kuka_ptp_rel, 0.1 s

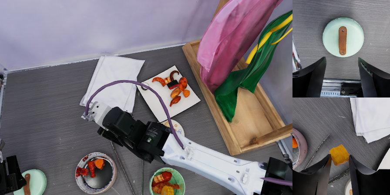R joints 48 109 87 -24 6 -6, 345 54 139, 53 45 -71, 74 -65 14, 33. L joints 25 83 61 -52 7 22, 250 418 102, 29 1 -96, 5 -100 1, 57. Camera 147 2 769, 42 -10 -90, -22 -98 0

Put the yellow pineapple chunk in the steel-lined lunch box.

R: PTP_REL {A1 2.59, A2 2.46, A3 4.65, A4 -4.05, A5 -1.19, A6 0.70}
R: GRIP(0.0)
L: GRIP(57.6)
